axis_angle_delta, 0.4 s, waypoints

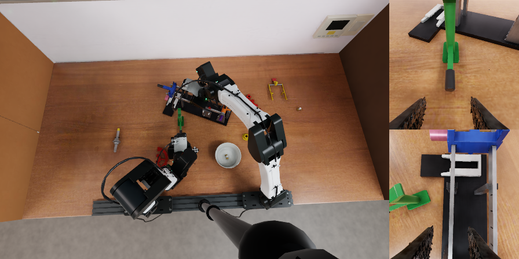R 442 39 121, 20 46 -86, 91 -40 0, 32. L 279 106 44, 86 -1 -50, -1 -100 1, 41. Camera 29 56 949, 31 -2 -95, -5 -100 0

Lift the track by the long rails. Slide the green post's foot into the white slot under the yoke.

right position: 0.7 1.6 -3.1; rotation: -0.29 0.56 -0.78 0.6; gripper: 3.1
left position: 2.4 0.1 -1.6; rotation: 0.90 -0.35 0.28 0.6; gripper: 4.1
